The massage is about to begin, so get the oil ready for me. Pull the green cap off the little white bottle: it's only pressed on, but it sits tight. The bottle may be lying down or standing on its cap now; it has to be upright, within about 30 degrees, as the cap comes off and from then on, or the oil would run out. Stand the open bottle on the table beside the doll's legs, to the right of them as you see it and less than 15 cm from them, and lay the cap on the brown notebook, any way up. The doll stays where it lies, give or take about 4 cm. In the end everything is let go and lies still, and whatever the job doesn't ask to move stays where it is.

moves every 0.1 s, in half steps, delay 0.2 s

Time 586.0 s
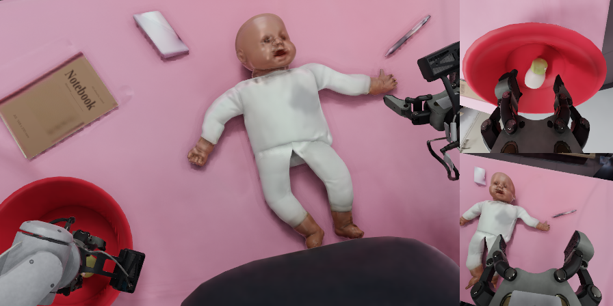C576 R580708334466558574590498543121e598700215 L432740253496600502472501404066e388647197

L507504491503522510500
L507504491505524513500
L507506493506532515500
L507504493503522508500
L504500498502506502500
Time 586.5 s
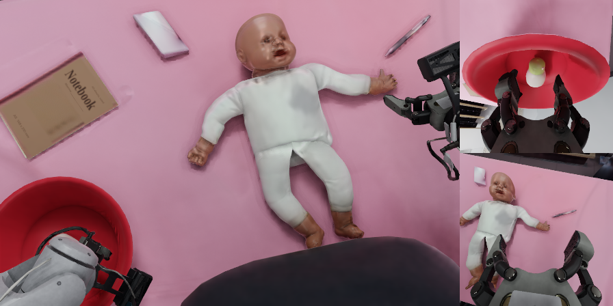C576 R580708334466558574590498543121e598700215 L433741251485599508454500411066e387645201

hold
hold
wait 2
L498526502
L495554505498500500500
L490562501
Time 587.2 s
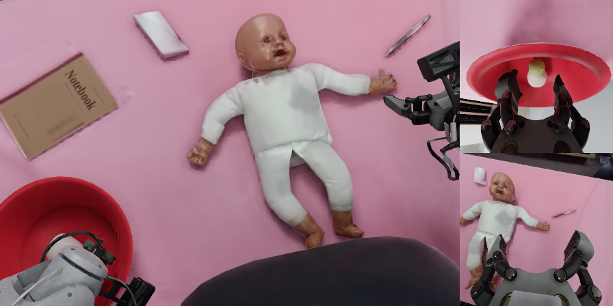C576 R580708334466558574590498543121e598700215 L434742251484598510448501414066e388645203

L490554501
L492542499e505502525
L494534499e505496527
L494516503500502500460
L496504502500500500460
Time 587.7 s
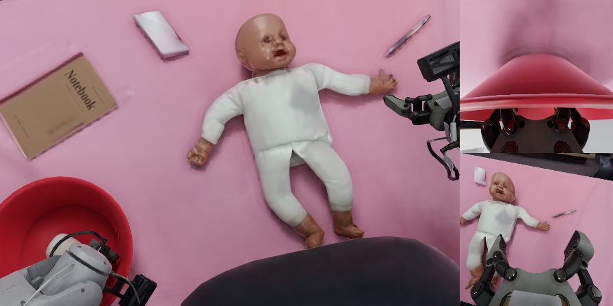C576 R580708334466558574590498543121e598700215 L432755252484598509449499414066e389649207

L496500500500500500460
L496500502500500500460
L496500502500498502460
L496500502500498502460
R483500490502496502484 L509472509500500498490
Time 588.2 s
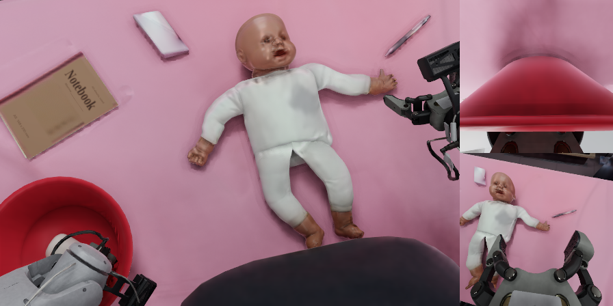C576 R580708334466558574590498543121e597700214 L432756252484598509448500414041e390648208

R466502482503492504484 L520446515498500496490
R457504477503490504489 L524434521501498494490
R457504477503490504483 L523434523501496492490
R455504476503490504484 L522432521499496490490e492460503
R457506475502492504490 L521432523499496488490e492458503
